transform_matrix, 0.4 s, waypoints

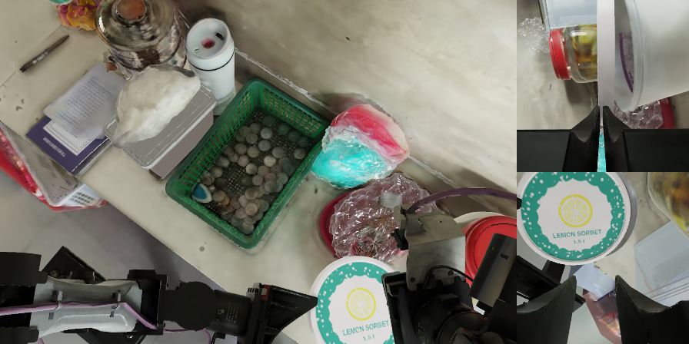R 256 -178 239, 22 19 -96, 71 -71 2, 37. L 208 -70 131, 38 -90 -19, -8 18 -98, 2. Camera 169 -12 795, 24 18 -95, 57 -82 -1
right matrix: 0.671 0.707 0.223 0.256 0.682 -0.707 0.190 -0.178 0.291 0.025 -0.956 0.239; gripper: 0.037
left matrix: -0.921 -0.081 0.382 0.208 -0.390 0.175 -0.904 -0.070 0.007 -0.981 -0.193 0.131; gripper: 0.002

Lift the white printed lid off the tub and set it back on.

right matrix: 0.673 0.706 0.218 0.256 0.681 -0.708 0.189 -0.178 0.288 0.022 -0.958 0.239; gripper: 0.038
left matrix: -0.910 -0.066 0.409 0.213 -0.414 0.131 -0.901 -0.074 0.005 -0.989 -0.147 0.131; gripper: 0.000
